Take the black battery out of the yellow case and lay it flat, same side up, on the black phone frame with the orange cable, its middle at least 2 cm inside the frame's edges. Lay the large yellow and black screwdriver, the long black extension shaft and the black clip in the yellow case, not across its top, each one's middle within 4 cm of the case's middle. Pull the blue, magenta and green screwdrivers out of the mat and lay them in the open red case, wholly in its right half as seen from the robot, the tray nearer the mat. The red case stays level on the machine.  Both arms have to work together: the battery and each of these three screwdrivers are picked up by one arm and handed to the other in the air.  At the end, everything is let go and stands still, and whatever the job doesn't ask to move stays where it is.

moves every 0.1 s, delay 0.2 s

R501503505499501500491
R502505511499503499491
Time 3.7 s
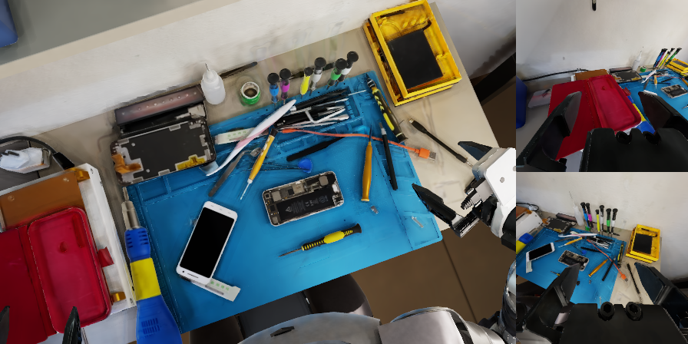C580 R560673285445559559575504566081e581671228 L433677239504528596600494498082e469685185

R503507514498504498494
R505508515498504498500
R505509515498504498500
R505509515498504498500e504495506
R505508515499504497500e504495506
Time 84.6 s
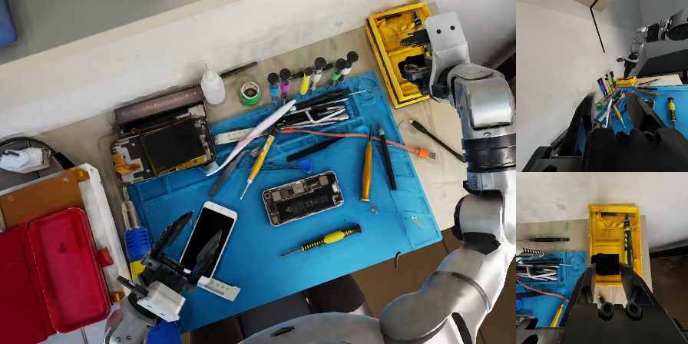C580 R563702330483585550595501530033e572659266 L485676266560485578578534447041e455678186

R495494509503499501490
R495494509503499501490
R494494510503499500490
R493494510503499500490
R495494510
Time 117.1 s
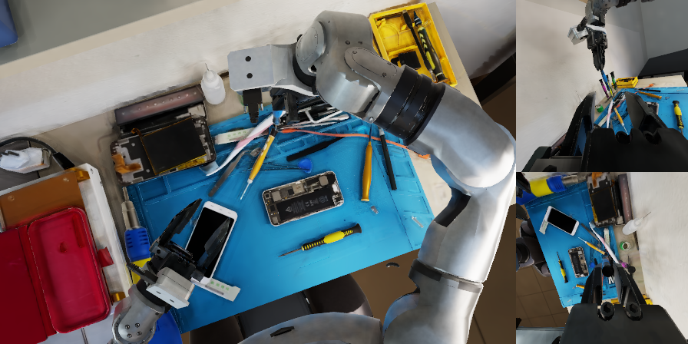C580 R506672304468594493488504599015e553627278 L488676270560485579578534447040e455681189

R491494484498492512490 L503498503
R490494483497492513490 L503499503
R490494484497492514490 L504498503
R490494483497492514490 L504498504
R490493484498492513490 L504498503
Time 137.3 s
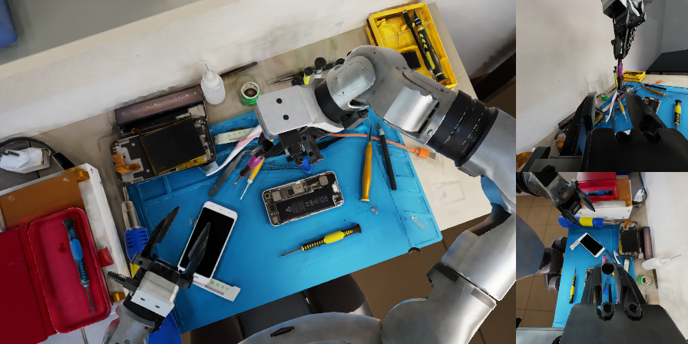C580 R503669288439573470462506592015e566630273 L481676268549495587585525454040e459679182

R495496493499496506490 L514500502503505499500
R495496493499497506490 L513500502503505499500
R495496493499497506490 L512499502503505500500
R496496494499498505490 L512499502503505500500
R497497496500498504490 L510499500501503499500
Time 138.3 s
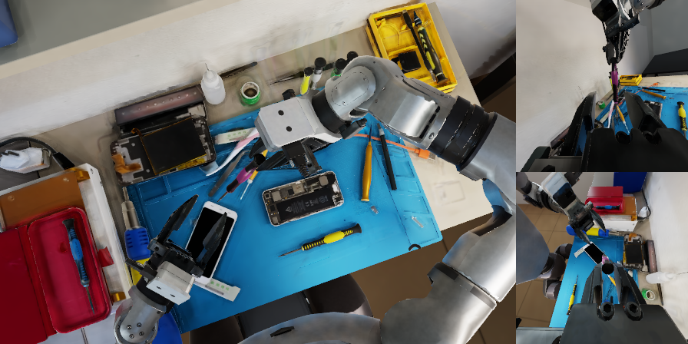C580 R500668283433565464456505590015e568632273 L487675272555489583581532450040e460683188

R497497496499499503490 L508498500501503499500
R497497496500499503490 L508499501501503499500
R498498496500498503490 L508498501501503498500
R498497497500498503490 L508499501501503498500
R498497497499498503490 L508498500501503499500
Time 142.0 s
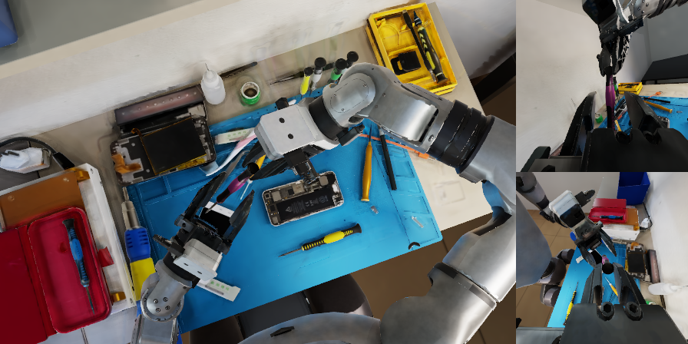C580 R498667280429558460452503588015e568634273 L496673279557483580580532449040e463688197

L502502504499499501466
L501502502499499501466
L501502501499499501479
L501501501500499501495
hold
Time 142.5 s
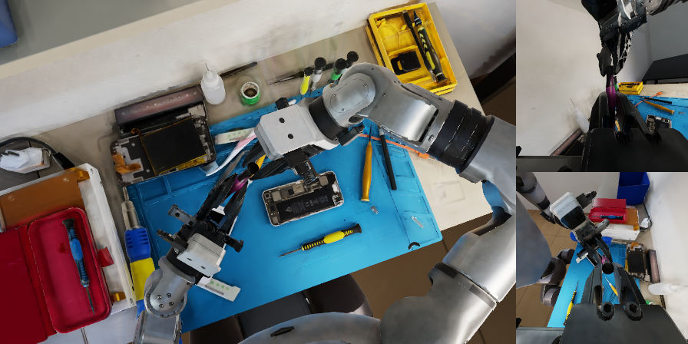C580 R498667280429558460452503588015e568634273 L497673280557484581581532450011e464688198

hold
hold
hold
hold
hold
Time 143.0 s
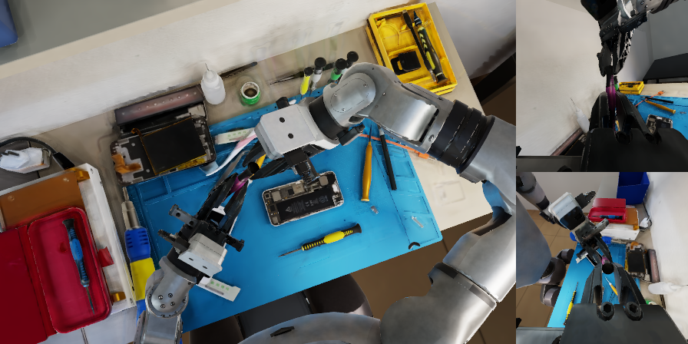C580 R498667280429558460452503588015e568634273 L497673280556484581581532451011e464688198

R500500500500499500521
R500500499500499500521
R501501500500500500516
R501501502
hold
hold
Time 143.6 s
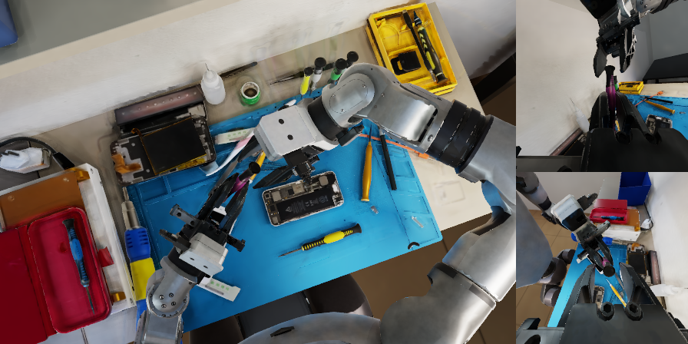C580 R498667280430558459451503587035e568634273 L497673280556484581581532450011e464688198

hold
R504498502 L495501498499499500490
R506496504 L490502496498498499490
R509494505 L486502494496497498490
R509492506 L485500494495496497490
R510492507501501499500 L485499494494495497490
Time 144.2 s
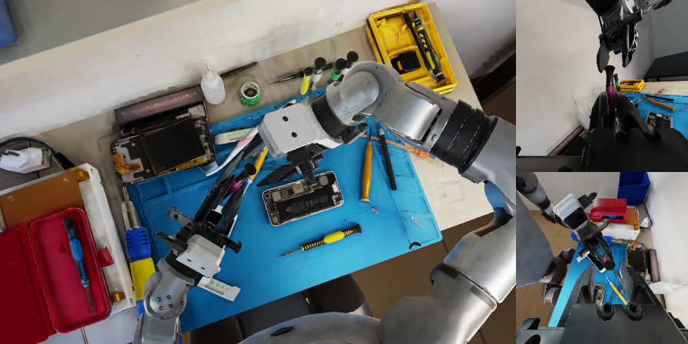C580 R499667280430558459452504588035e569634272 L495674280555486582581531451011e464688197

R510493508 L484499495494495497490
R511496509501502497500 L483499495494494497490
R511497510501502496500 L483499495494494497490
R511499510502503496500 L483499495493494497490
R511501510501503495500 L483499496493494497490
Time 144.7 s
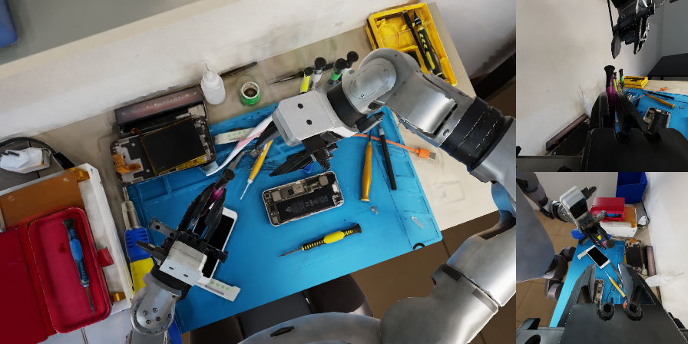C580 R503664284430560460453504588035e570632271 L489675277548491587586525455011e463686192

R511503510501503494500 L483499495492493496490
R510504510501504494500 L483499495492493496490
R510504510501504494500 L483499495492494497490
R511504510501504494500 L483499495492494497490
R511504511501504494500 L483500495492494497490
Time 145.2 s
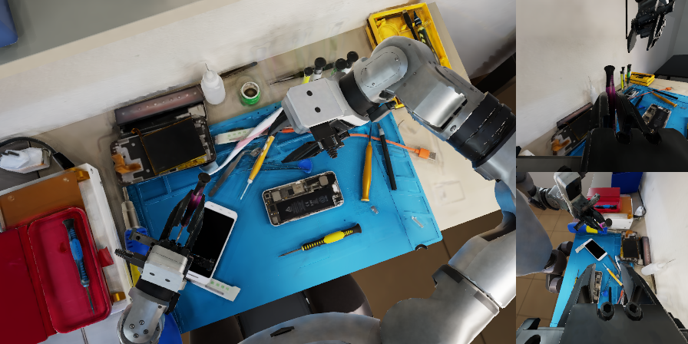C580 R507664288433565465457505590035e570631271 L482675275539499592591516461011e462683188

R512505511502504494500 L483500495492493497490
R512504511502504494500 L483500495492494497490
R511504511501504494500 L483500494492494497490
R511504511501504494500 L483501494492494497490
R511504511501504493500 L483501494492493497490
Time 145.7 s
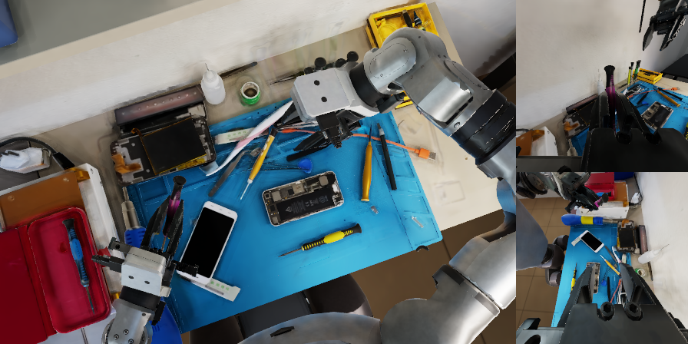C580 R511666292436571470463505593035e570630271 L474674273531507595595509469011e460681185

R511504511501504493500 L483501494492493497490
R511504511501504494500 L483501494492494497490e488490495
R511505511501504494500 L483502494492494497490e487488495
R511504511502504494500 L483502494492494497490
R511504511502504493500 L483502495492493497490
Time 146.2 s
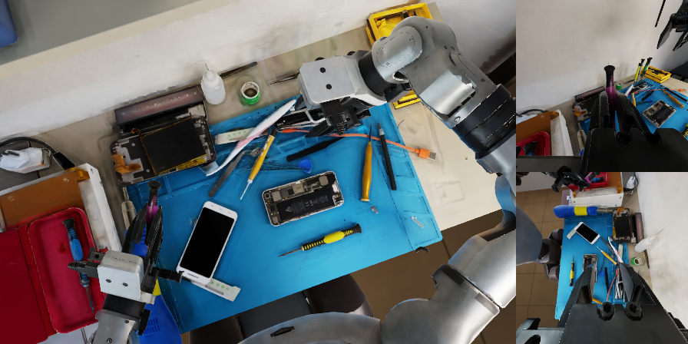C580 R515667297441577475468506595035e569630271 L467674271522516596597502477011e458679184

R512504510501504494500 L483503494492493498490
R512504510501504494500 L483503494492494498490
R511504511501504494500 L483503494492494497490e488486496
R511504511501503493500 L483504494491494497490e487484495
R511504511501504493500 L482505494491493497490
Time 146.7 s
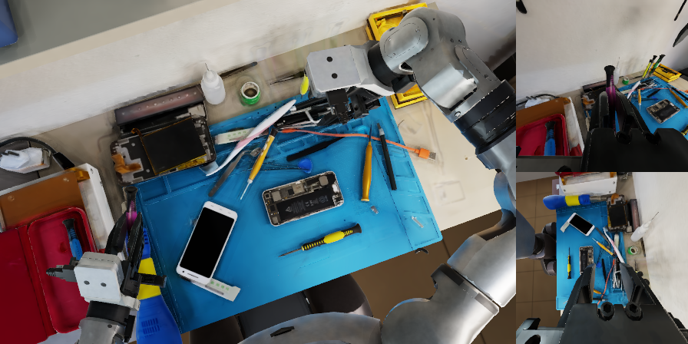C580 R520669301446582480474506596035e569629271 L461675269514526596599496486011e454676183

R512504511502504493500 L481504495493492497490
R512504510502504494500 L480505494492492497490
R511504510501504494500 L480506494492493497490
R511504511501504494500 L481506494492493498490
R511504511501504493500 L481507494492493498490e492485496
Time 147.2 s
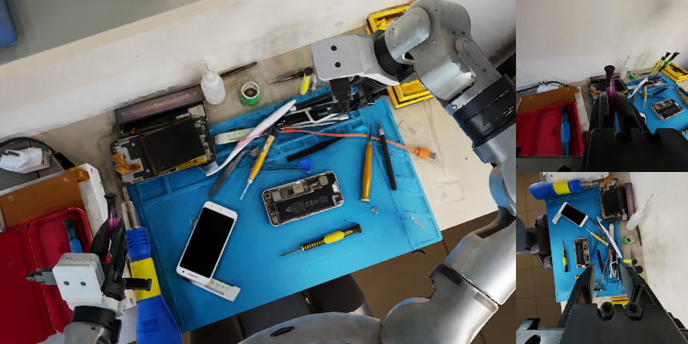C580 R524670306452587485479505598035e567629272 L454677267507535593599491496011e450671182

R512504511502504493500 L481507494492493498490e492485496
R511504511502504493500 L480506494492493497490
R510504512501504494500 L480504495494492497490
R509505513501504494500 L481506494493493498490
R508504513501504494500 L482507494493493498490
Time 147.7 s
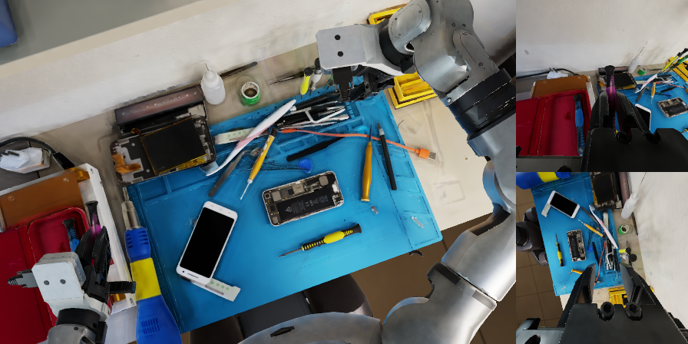C580 R527672310459591490485505599035e566629274 L448680264501546589599487505011e447666181

R507503509501503495500 L485505496494495499490
R506502508501503495500 L486504496495495499490
R505503508501503496500e493495502 L486504496495495499490
R504503509501502496500 L486504496496495499490
R504504508501502496500 L487504496496495499490
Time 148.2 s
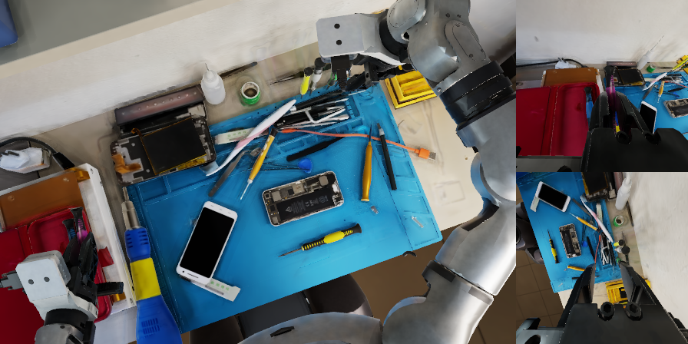C580 R529673315465593493489504599035e563629275 L443682262497553585598485513011e446664181

R504505507501502496500 L487503496496495499490
R503503507501503497500 L488503496496495499490
R503502507501503497500 L488503496496496499490
R503501506501502497500 L491502497497497500490
R503501505501501497500 L491501498497497500490
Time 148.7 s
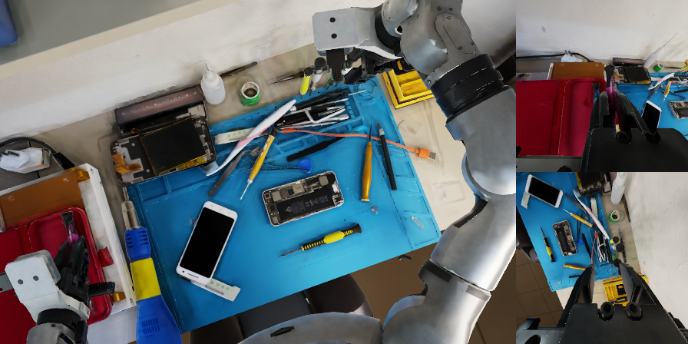C580 R530674317468595494492503600035e560628277 L440684261494557582597483519011e445663181

R502501505 L491501498498497500490
R502501505501501498500 L491501497498497500490
R502501505501502497500 L491501498498497500490
R503501505500502497500 L491501498498497500490
R503501505500502497500 L491500498498497500490
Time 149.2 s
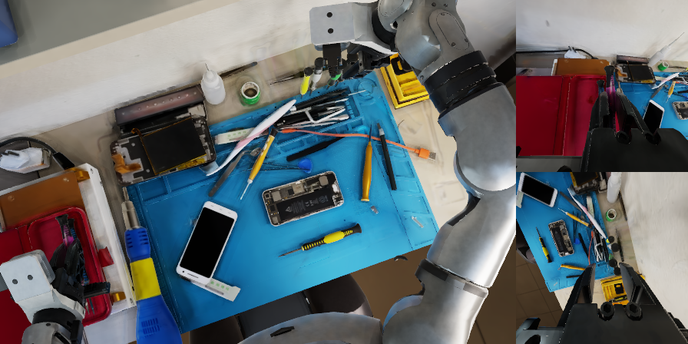C580 R529675319470595496493502600035e558629278 L438685260492560580596483522011e444662181

R503501505 L492500498498497500490
R503501504 L492500498498497500490
R503501504501501497500e494495501 L491500498498497500490
R504502504501501497500e494495501 L491500498498498500490
R502502503 L491500498498498500490
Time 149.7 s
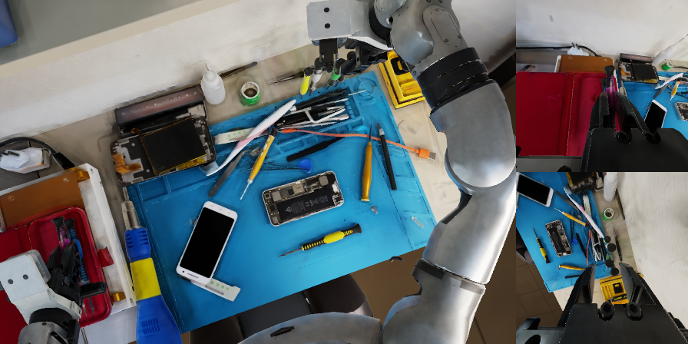C580 R529675321472596497495502600035e555629278 L436686259491562578595482525011e444661182

R502503503500502498500 L492500498498498500490
R502501504 L492500498498497500490
R502500504 L493499498499497501490
R502499503 L494498499
R502500501 L495498499
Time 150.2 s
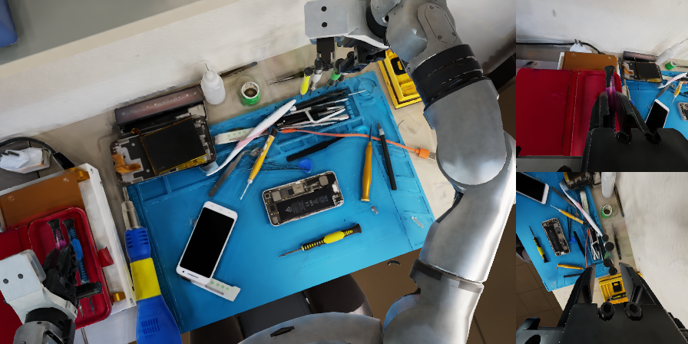C580 R529676322474596498496501600035e554629279 L435687259490564576595482527011e443660182

R503501500 L496498500
R503501500 L496498500
R503501500 L496498500
L496498500
L498499500
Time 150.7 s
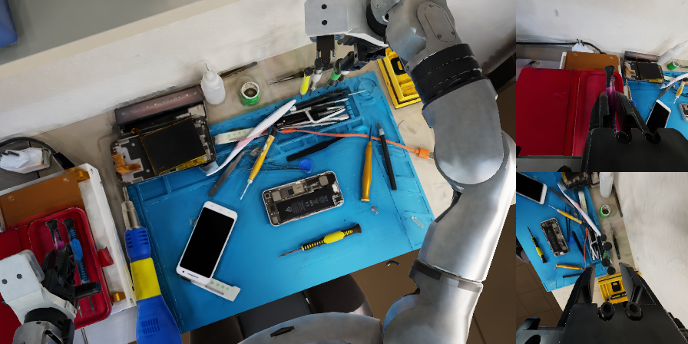C580 R530676323474597498496501600035e553629279 L434687258489565576594483528011e443660182

hold
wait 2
R499503500 L500503500498500499490
R499507500 L499506500496500498490
R499512499 L499510499495500498490
R499515498 L499513499495500498490
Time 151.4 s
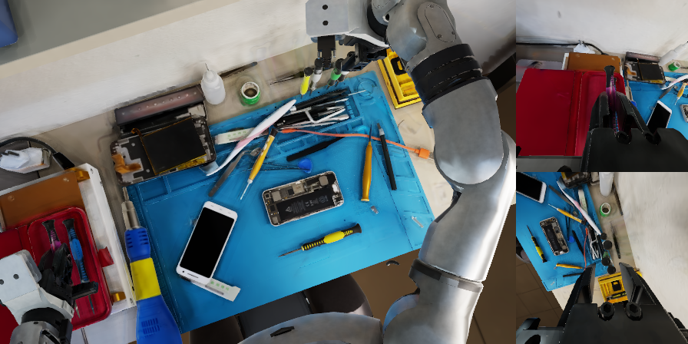C580 R530677323474597498497501600035e553629279 L433687258489565575594483529011e443660182

R499516498 L500513499496500499490
R499515499 L499512499497500500490
R499513500 L499510499
R498510500 L499508500
R497508500 L499506500
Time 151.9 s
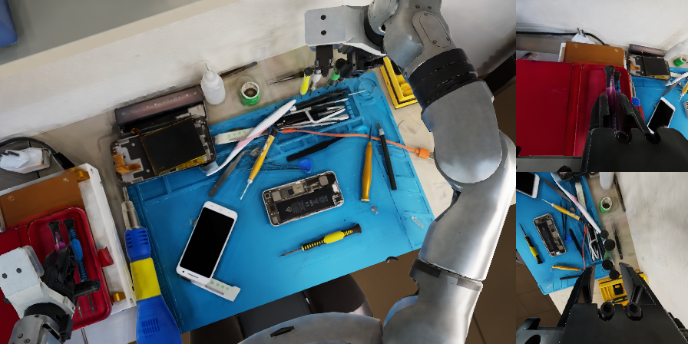C580 R530683322475597498497501600035e554631279 L433692258491570571594482530011e442659183

R498507500 L499506500
R498505500 L499504500
R498503500 L499502501
R498501500500500500472 L499501501500500500514
R498501500500500500472 L499501501500500500507
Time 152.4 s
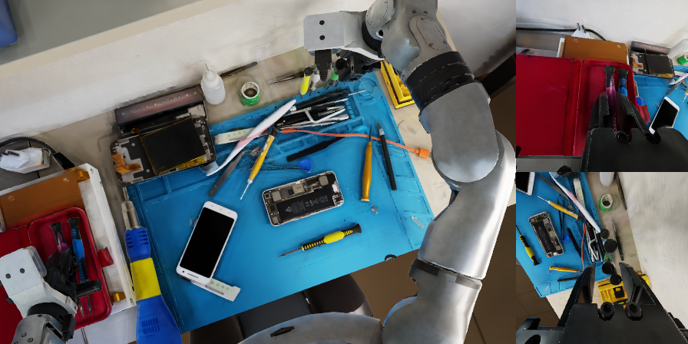C580 R530686322475597498497501600035e554633279 L433694258490570571594482530011e443660183

R498501500500500500483 L500500500500500500505
R498501499499499500493
R499501498499499500493
R499501499499499500493
hold
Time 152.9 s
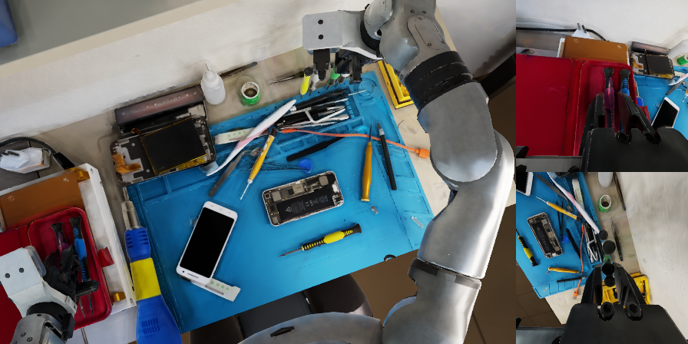C580 R530686323475597499497500600015e554633280 L433694258490570571594482530018e443660183

R500496498 L500495500
R500492498 L500491500
R500487497 L500485500
R500484498 L501484500
R501484497 L503483500501502500500
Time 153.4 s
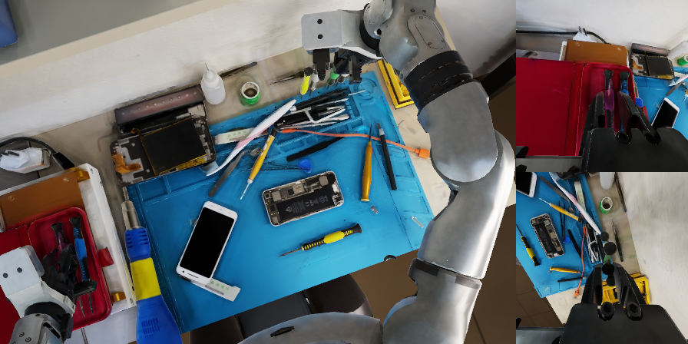C580 R529685322474597498496501600015e554632279 L433692258490570571594483531018e442660184

R502484498 L505483501503503500500
R503486495 L509485502505505501500
R503487493 L513487504507506501500
R504489491 L515490504509508502500
R504490490 L514491503509508503500
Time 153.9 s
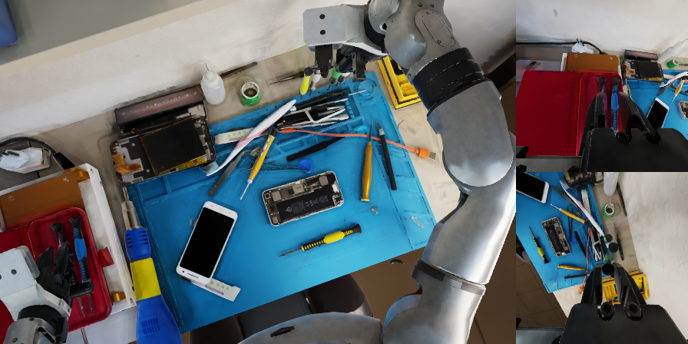C580 R529678320474596497496502600015e556628278 L435685259492567574595483526018e442658183

R504492489 L513491503510508504500
R503492488 L514491504509508504500
R501493487 L514492504510508504500
R500493487501499501490 L514492504510508504500
R497494487500499503490 L514492504510508503500
